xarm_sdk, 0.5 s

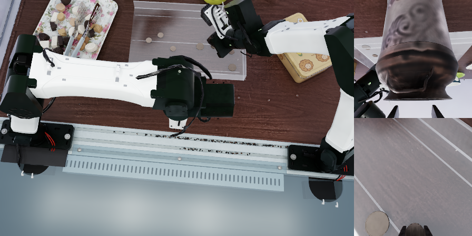R 349 -71 17, 42 48 -77, 75 -66 0, 17. L 134 9 174, 64 -1 -77, 3 100 0, 34. Camera -166 5 817, 30 1 -95, 9 -100 2
right.set_servo_cartesian([348.6, -71.3, 16.8, -179.7, -39.5, 48.8])
right.set_gripper_position(153)
left.set_servo_cartesian([133.6, 8.9, 173.7, 179.8, 40.0, 178.4])
left.set_gripper_position(309)

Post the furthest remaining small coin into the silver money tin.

right.set_servo_cartesian([311.3, -88.4, 89.5, -193.8, -31.3, 66.4])
right.set_gripper_position(111)
left.set_servo_cartesian([116.4, 68.9, 225.9, 187.8, 35.5, 187.2])
left.set_gripper_position(317)
